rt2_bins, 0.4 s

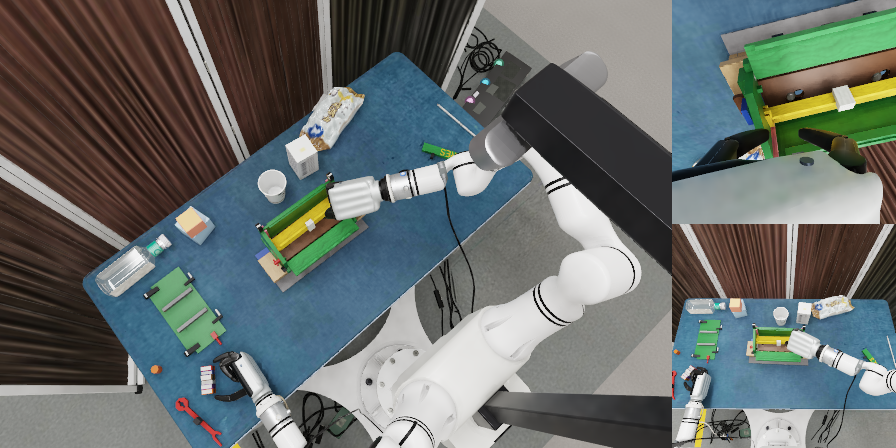R 450 -59 175, 39 4 -92, 20 97 13, 28, tips -9 75 129, -8 126 135, -15 88 81, -33 87 76, -52 92 73. L 335 415 33, 50 80 -34, 85 -53 -1, 74, tips -7 53 139, -7 144 147, 6 89 89, 23 90 84, 42 97 82. Camera 139 207 1201, 26 -21 -94, -64 -77 0

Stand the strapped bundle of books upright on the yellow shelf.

0 127 124 129 130 128 126 169 128 128 128 128 128 128 128 128 128 128 128 128 128 128 128 128 128 128 128 128 128 58 128 128 128 128 128 128 128 128 128 128 128 128 128 128 128
